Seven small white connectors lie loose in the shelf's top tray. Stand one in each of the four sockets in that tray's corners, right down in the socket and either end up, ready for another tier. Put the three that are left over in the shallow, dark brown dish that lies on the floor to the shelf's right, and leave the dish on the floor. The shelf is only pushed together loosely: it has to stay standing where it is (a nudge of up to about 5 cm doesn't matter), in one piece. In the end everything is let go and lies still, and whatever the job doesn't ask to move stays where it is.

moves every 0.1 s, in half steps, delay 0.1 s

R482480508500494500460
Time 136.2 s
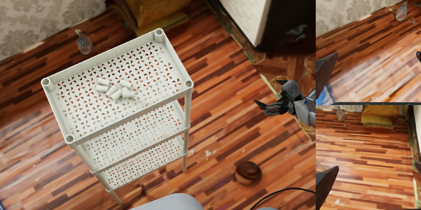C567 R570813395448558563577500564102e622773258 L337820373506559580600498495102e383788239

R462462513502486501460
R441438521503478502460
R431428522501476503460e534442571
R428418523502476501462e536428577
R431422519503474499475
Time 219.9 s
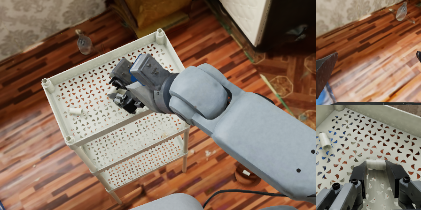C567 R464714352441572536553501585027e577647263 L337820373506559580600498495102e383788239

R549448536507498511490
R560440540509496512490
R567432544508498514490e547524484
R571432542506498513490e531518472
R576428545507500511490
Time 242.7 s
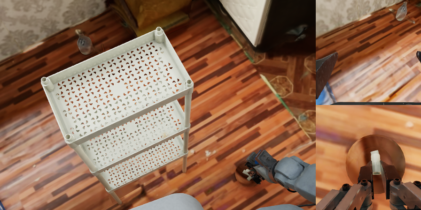C567 R568902348476594523567500574012e626764284 L337820373506559580600498495102e383788239

R517526515
R515522514
R512516512
R506514506
R503516502
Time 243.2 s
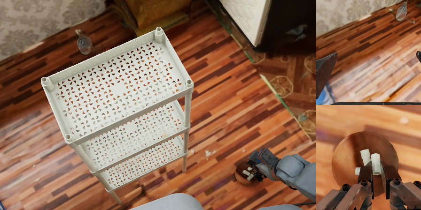C567 R571907351476594523567499574012e625768284 L337820373506559580600498495102e383788239

R501516498
R501516498
R500510500
R500506500500500500514
R502506501500500500510
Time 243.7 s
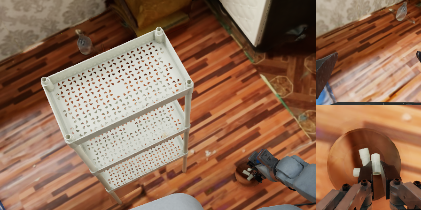C567 R571910351476594523568499574013e623770284 L337820373506559580600498495102e383788239

R500506500500500500507
hold
hold
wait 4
R500482500
R500464500
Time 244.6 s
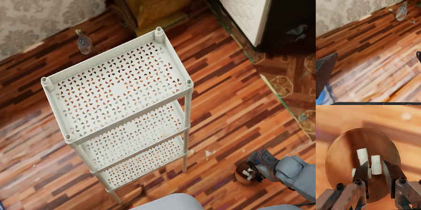C567 R571910351476594523568500574021e624768284 L337820373506559580600498495102e383788239

R500446500
R497436498
R499414495499498502540
R500396493499498502540
R499396495500498500529
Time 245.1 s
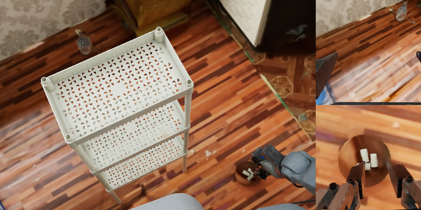C567 R573891351476594523568500573051e629753288 L337820373506559580600498495102e383788239

R493404489500498500510
R493446489
R492484490
R493500491
R496500495
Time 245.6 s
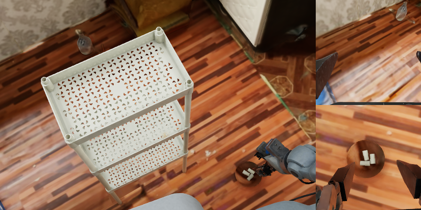C567 R573878350476594523567499574060e631735294 L337820373506559580600498495102e383788239

R498500496
R498500496
hold
hold
hold
hold
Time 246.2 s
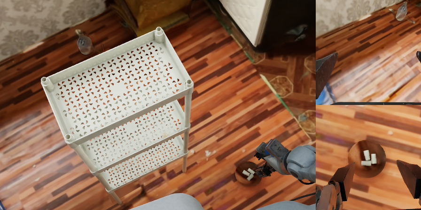C567 R572879350476594523567500574060e631735294 L337820373506559580600498495102e383788239

hold
hold
hold
hold
hold
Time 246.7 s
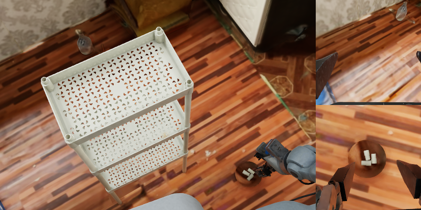C567 R572879350476594523568500574060e631735294 L337820373506559580600498495102e383788239

hold
hold
hold
hold
hold
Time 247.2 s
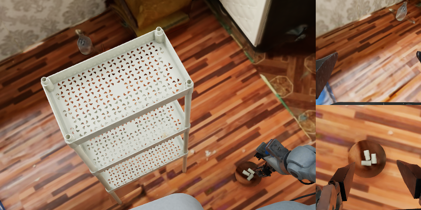C567 R572879350476594523568500574060e631735294 L337820373506559580600498495102e383788239

done
